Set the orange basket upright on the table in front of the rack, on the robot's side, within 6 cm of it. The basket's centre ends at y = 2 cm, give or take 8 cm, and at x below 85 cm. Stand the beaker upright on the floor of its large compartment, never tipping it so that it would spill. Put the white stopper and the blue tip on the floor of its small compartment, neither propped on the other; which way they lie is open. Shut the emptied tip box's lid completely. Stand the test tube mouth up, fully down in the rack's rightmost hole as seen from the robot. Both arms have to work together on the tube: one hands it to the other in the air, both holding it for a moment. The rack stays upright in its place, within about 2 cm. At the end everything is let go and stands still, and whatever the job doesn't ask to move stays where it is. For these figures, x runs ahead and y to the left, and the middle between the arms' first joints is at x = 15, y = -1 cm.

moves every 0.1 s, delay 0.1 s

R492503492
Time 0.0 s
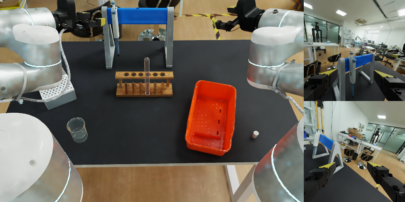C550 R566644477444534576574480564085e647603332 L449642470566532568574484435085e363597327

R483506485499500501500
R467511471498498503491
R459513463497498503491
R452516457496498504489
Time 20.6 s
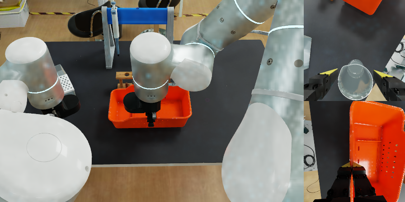C550 R498695388501599514499486599005e571536368 L421699378500600500551500414082e369550308

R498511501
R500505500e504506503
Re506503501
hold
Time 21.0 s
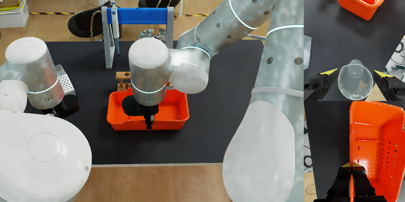C550 R496699388501599513499487599005e572541371 L421699378500600500551500414082e369550308

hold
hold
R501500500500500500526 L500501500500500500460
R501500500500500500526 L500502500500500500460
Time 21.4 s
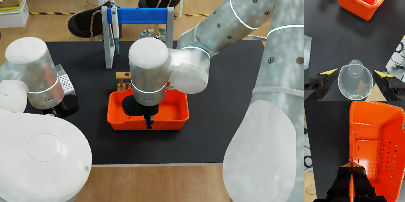C550 R496699388500599513499487599008e574542372 L421700378500600500551500414076e369550308

R501499500500500500518e520510502 L500501500500500500460
R500498500e526513503 L500501500500500500460
R497486498 L500501500500500500460
R500476497 L500501500500500500460
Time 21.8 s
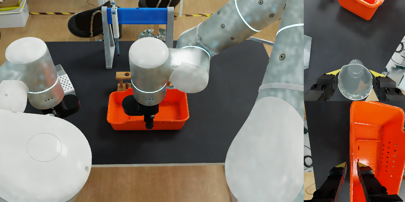C550 R497698388501599513499487599029e580544371 L421700378500600500552500414061e369550308

R506460495e542488477
R513450494e553485467
R535468496499502502500
R558491498498504501500
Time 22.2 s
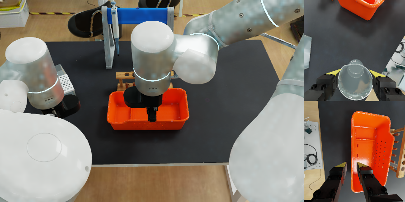C550 R500684386500599513498487599029e594540363 L421700378500600500552500414061e369550308

R575509497497506499500
R576513496497506499500
R576514496497506499505
R575514496496506499505
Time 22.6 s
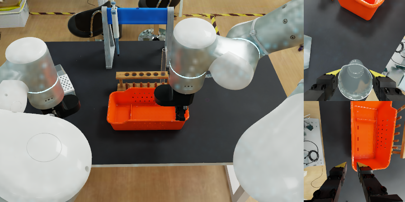C550 R525686385499600510502490599029e609537349 L421700378500600500552500414061e369550308

R575514496496506499500
R574514498497507500500
R575514498497507500500e528502463
R575514498497507500500e525503464
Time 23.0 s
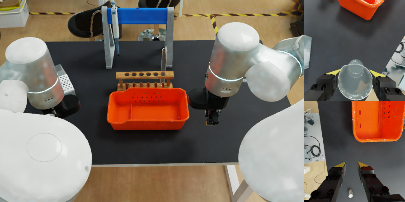C550 R552691384499600505505495600033e622538335 L421700378500600500552500414061e369550308

R575514497497507499500
R574513497498507499500
R568512498498507499505
R562511498498506500505
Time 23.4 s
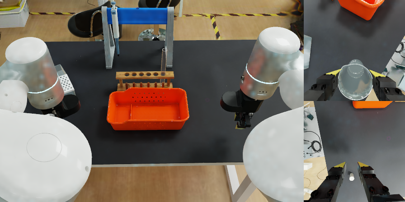C550 R576696383500600502509498600033e631540323 L421700378500600500552500414061e369550308

R545507499499505500500
R532505499499505500500
R515502500
R506501501
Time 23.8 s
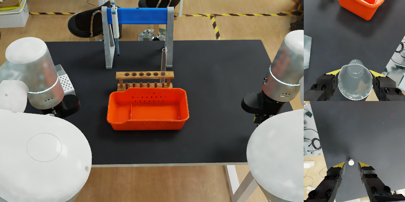C550 R595699383500600500515500599037e636543314 L421700378500600500552500414061e369550308

hold
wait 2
R500508498 L500488500
R500517497 L500475500
R499524497 L501455502
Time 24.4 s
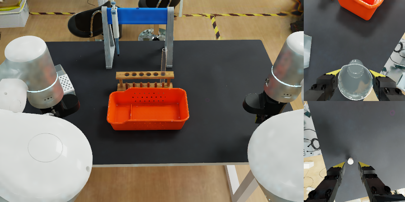C550 R596701383500600500516500599037e638545314 L420697378500600499552500415061e371547307

R499526498 L503444502
R500520499 L515442508
R501514499 L527445512
R501507500 L546467518
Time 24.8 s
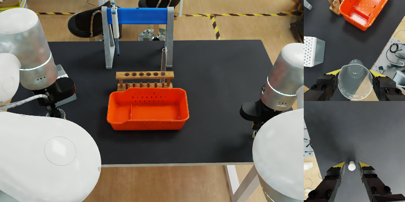C550 R595709382500600500516500599037e640551319 L421680378500600499553499415061e377536297

R500503499 L558488522e519487545
L566502521500504499490e521492563
L566506520499504500490
L565507521499503500490
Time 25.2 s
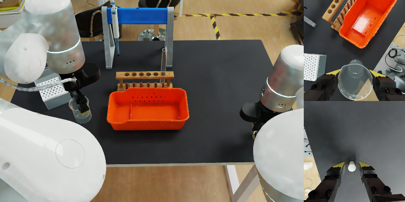C550 R596710382500600500516500599037e640552320 L444672386500600500554500416061e386529312

L565506523500504500490
L565505524500504500490
L565505524500503499490
L566505524
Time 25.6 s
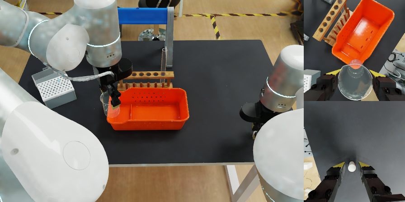C550 R596710382500600500516500599037e640552320 L468674395500600499553500415061e397531335

L565506523e539510550
L565507523e540513547
L565508523
L546525516
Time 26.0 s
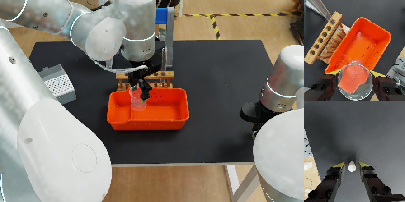C550 R596710382500600500516500599037e640552320 L491677403500600499553500415061e411535353

L527541509
L508548500e514532530
L501546498e509530525
L501532499
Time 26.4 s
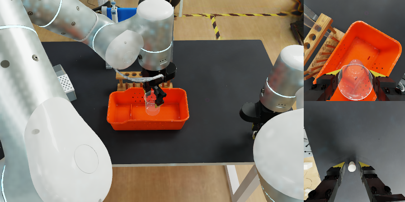C550 R596710382500600500516500599037e640552320 L501691407501600500552500414061e420545366

L499523499
L500511500
L500504500
hold
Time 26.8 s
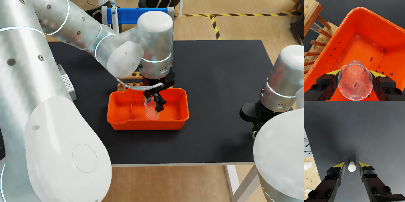C550 R596710382500600500516500599037e640552320 L501699406500600499552499414061e423550370

hold
R500500500500500500463 L500500500501500500516
R500501500500500500463 L500500500501500500516
R500501500500500500477 L500500499500501501513
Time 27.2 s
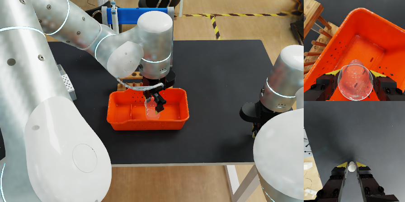C550 R596710382500600500516500599023e640552320 L501699407500600500552500415063e423550370

R500501500500500500488 L500499499
R500501500500500500488 L502486500e489497493
R500500500500500500488 L501473500e483491487
L499455505503498498500
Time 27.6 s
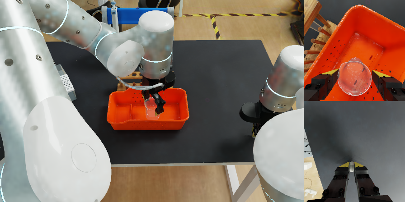C550 R595711382500600500516500599013e640552320 L501697406499600499551500414076e420548369

L495444506504497498500
L472456511514491495493
L451473518525486492493
L427495510525483494489
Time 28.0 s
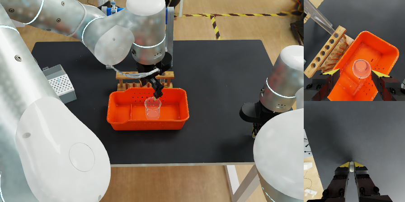C550 R595711382500600500516500599013e640552320 L496679411506599516559510420071e411539358

L423504510523481494492
L422507512522482493489
L424506517522483492492
L425503522521483492488e430528459
